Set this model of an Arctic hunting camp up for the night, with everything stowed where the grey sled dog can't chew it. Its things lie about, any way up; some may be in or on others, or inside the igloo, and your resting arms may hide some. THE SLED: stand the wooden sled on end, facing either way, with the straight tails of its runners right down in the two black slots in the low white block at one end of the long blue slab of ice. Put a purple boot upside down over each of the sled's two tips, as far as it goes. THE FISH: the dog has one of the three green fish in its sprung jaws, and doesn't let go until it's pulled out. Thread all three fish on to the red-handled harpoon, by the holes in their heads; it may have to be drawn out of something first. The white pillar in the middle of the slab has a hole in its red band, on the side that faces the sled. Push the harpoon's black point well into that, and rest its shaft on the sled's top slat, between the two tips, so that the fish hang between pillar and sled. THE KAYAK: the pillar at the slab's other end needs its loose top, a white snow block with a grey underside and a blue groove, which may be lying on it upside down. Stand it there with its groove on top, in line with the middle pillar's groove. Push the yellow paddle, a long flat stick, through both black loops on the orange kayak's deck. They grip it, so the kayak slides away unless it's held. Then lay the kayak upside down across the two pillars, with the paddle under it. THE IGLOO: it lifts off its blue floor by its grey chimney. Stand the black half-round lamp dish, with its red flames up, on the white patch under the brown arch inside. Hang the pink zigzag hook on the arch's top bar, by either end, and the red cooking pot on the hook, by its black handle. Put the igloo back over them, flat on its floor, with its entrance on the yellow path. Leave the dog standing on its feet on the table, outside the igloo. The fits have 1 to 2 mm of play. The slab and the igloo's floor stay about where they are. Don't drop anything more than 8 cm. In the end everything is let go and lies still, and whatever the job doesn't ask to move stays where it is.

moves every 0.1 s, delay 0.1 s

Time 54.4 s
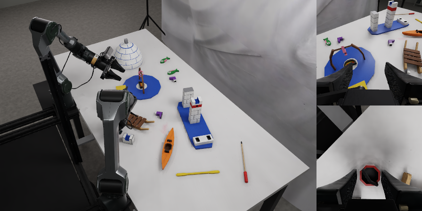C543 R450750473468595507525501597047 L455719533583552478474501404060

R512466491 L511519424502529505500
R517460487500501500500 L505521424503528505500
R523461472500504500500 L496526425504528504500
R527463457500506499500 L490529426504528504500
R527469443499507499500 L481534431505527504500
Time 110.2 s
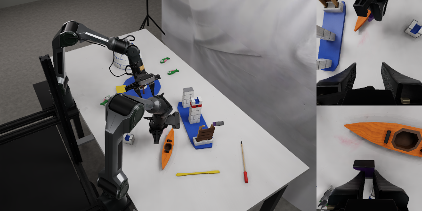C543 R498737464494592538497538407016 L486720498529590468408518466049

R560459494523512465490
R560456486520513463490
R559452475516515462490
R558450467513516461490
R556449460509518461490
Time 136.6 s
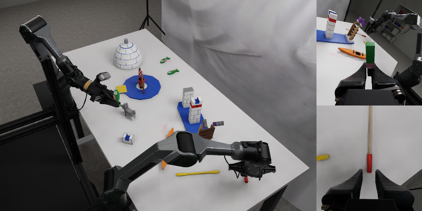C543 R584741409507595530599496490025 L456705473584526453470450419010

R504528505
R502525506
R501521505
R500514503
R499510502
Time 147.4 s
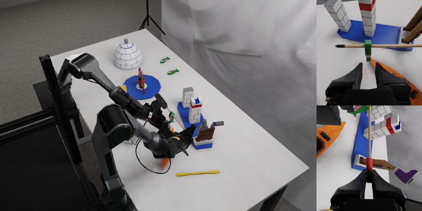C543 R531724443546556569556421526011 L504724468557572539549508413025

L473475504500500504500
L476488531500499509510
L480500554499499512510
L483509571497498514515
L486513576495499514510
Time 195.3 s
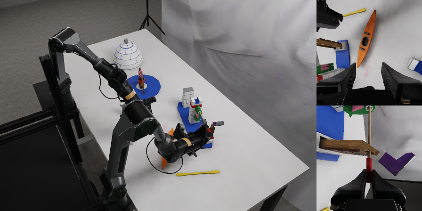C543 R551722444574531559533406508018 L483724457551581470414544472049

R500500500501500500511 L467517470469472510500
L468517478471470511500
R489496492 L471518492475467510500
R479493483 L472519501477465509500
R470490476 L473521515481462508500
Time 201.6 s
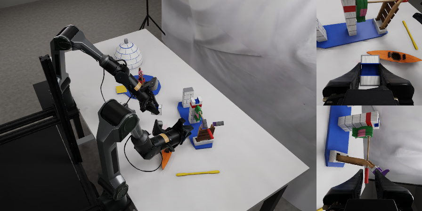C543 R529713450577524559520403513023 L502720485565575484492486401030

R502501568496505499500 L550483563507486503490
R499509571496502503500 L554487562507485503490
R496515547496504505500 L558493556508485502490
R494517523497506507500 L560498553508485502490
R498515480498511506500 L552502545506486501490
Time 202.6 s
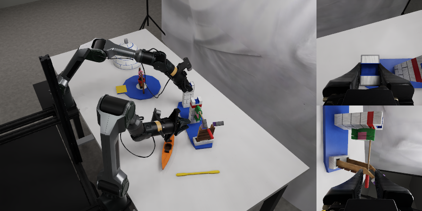C543 R530716447589528537525404512023 L536720517563577514522500402030

R500499466501508500500 L501493505
R501499483501504500500 L500493505
R501500494 L500495505
R501500497 L500496504
L500497503
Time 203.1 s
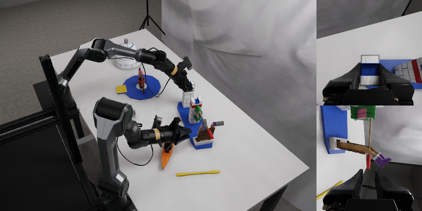C543 R530716441590528533526404511023 L537719518563576515523500403030

L500498501
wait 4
L500502500
L500504500
L500506500
L500508500
L500507499
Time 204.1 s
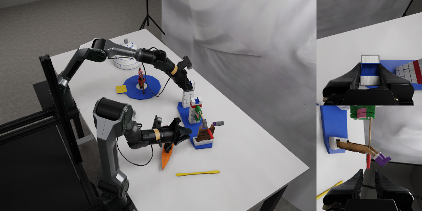C543 R530716441590528533526404510023 L536719518563577515523500403030

L501506499
L501505499
L501505499
L501505499
L501505499
L500505499
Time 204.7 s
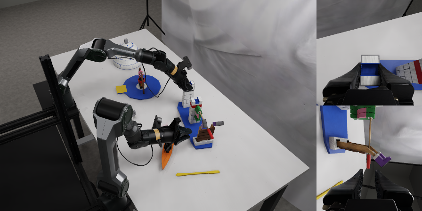C543 R530716441590528533526404510023 L537720518563576515523500403030

L500504500
L500503500
L500502500
hold
hold
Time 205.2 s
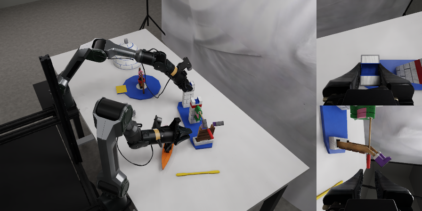C543 R530716441590528533526404510023 L537720518563576515523500403030

hold
R500500507507497503506 L500500500500500500515
R501499514514493505506 L500500500500500500515
R499501523522487511510 L500501500500500500510
R496503529526482515508
R490507529526480520512 L494492498
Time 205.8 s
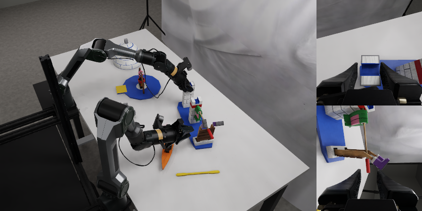C543 R531716445585527545534406492034 L537720518563576515523500403044

R486510527524480523509 L488483496
R481516520521481527512 L484474495
R478519515518482530509 L483468495
R474524507514484533512 L487476496
R470527502510486535509 L492487495
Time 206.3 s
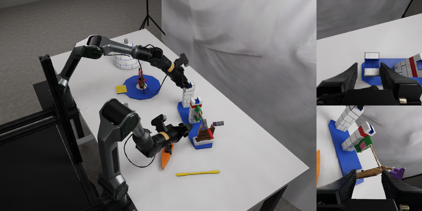C543 R526721452561535572569432475053 L532713518564575515523499403044

R467531494506488537509 L495495496
R466533488503490538505 L495498496
R465535480498493539500 L496498496
R464536474495495538500 L496498496
R467534471492497534500 L497497496
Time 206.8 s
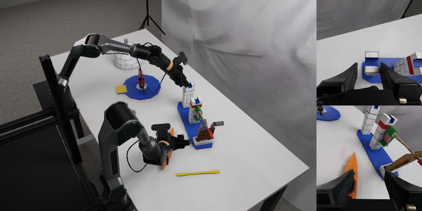C543 R514732446529554579595478479060 L532713518563576515523500403044

R471530471491499529500 L498497498
R481520481493499518500 L499498499
R489511490495499508500
R495506496497498502500
R497504497
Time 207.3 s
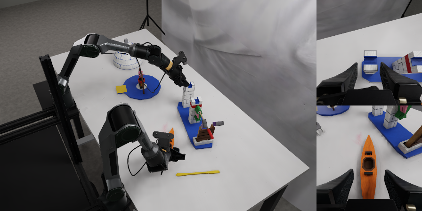C543 R507738439515564576598502480060 L531712517563576515523500403044

R498504498
R498504498
R499503498
R499502499
hold
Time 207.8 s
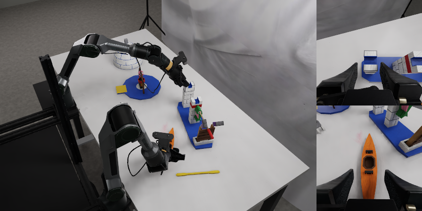C543 R506739439514565575598501481060 L531712517563576515523500403044

hold
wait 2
R502508506
R503515512501500500500
R504519516
R507517517
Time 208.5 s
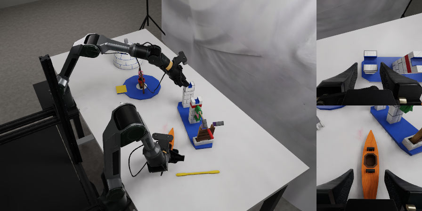C543 R506744440512566574598502482060 L531712517563576515523500403044

R507512515502501498500
R507508513502501498500
R505503509502501498500
R505500507503501498500
R504498505
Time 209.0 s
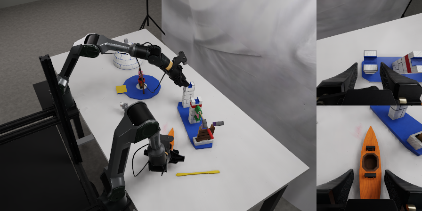C543 R507748443514566574598501481060 L531712517563576515523500403044

R503498504
R502498504
R502499503
R502499503
R501499502
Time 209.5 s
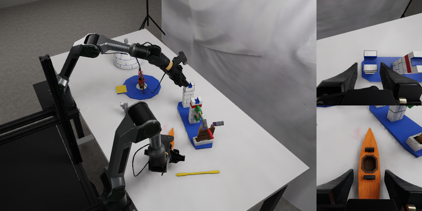C543 R507747444515565575598501480060 L531712517563576515523500403044

hold
hold
hold
hold
R500500500500500500471
R500500500500500500471
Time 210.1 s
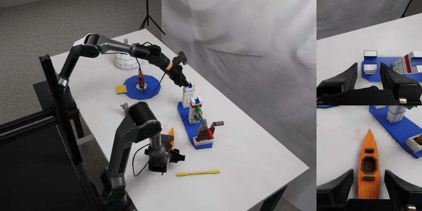C543 R507747444515564575598501480048 L531712517563576515523500403044

R500500500500500500483
R500500500500500500490
R500500500499500500490
R500500500499500500490
hold
hold
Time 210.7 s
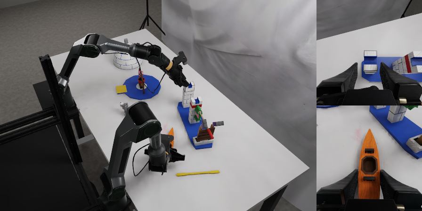C543 R507747445514564575598500481041 L531712517563576515523500403044

hold
R500487500500500501490 L490488497493500499500
R500473501500501501490 L480475495485499497500
R497458512506507505490 L468456490475498493509
R494450522512511508490 L461443489470497490509
R487442531519516514490 L458435489468496486509
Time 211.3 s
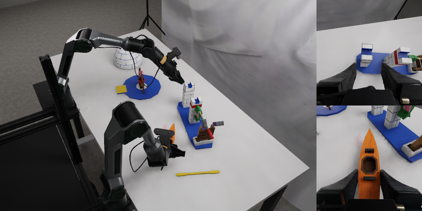C543 R506735449517560578596507473041 L519698513567574496526472408053

R483436535524519518490 L458432488467495484505
R479434533527519522490 L457433491468493482507
R476436529528517525490 L456433493469492480506
R473439525528514528490 L453438500470488480505
R472441523528511529490 L451443506470485480500
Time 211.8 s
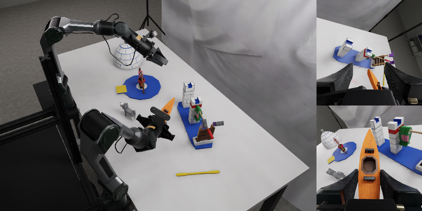C543 R496710463522537590579548462041 L499671508584549476523428434063

R473443521527508531490 L453471516473477485500
R473442521527506531490 L456497524475471492500
R473442522526504532490 L466525529480465494500
R473443522525502533490 L474540529483463494500
R472445521524500534490 L484531521491472493500
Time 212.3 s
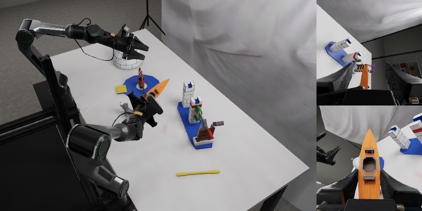C543 R485691471518516597549584477041 L483673515594534498532411468063

R482461513516500523490 L491512508493485489500
R492476506510500512490 L497494488494500485500
R489473508511499515490 L496486464491508476500
R482467512513498520490 L489485442486518475500
R477460515515497525490 L482484430484525475500
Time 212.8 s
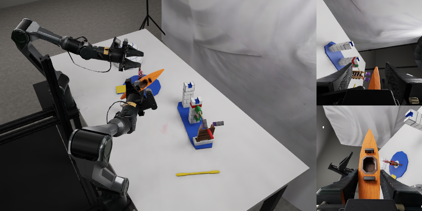C543 R477679477515504599522597493041 L479676508599516500516403483063

R486471509511498517490 L479486434484527481500
R494483504506499509490 L477488442486525486500
R499491501503500502490 L485492464492516492500
R500492500 L492494482496508496500
R500492500 L497496495499503497500
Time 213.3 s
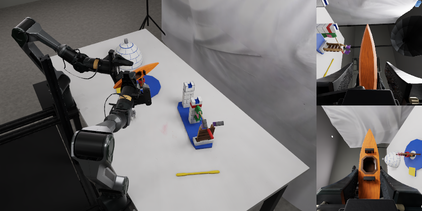C543 R474674479513499599507600500041 L472673489596497471497400499063

R500492500 L499497498
R500493500 L499498499
R500495500 L500498500
R500496499
R500496499
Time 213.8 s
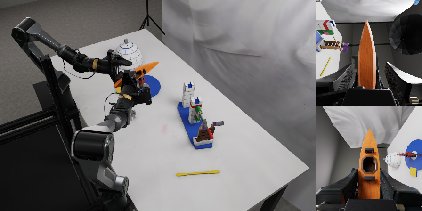C543 R474673479513498599507600501041 L472672488595495470494400499063

R500497500
R500498500
hold
hold
hold
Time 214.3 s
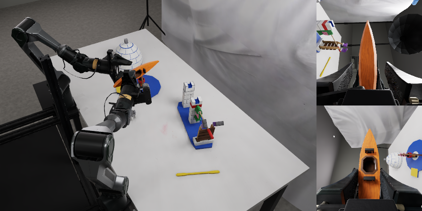C543 R474672479513497599508600502041 L472672488595494470494400499063

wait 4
L509501497
L518501496
L523498494
L524492492
L519490493
